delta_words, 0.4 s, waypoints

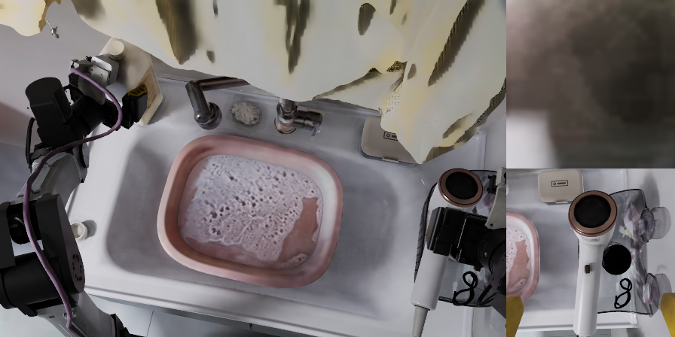R 315 753 156, 10 88 46, 97 0 -22, 94. L -248 936 483, 46 37 81, 88 -4 -48, 82. Camera 1085, 0 95 31, 100 0 0

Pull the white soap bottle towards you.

L left 7 up 38 near 9 tipaway 2 cw 13 tipleft 1 close 40
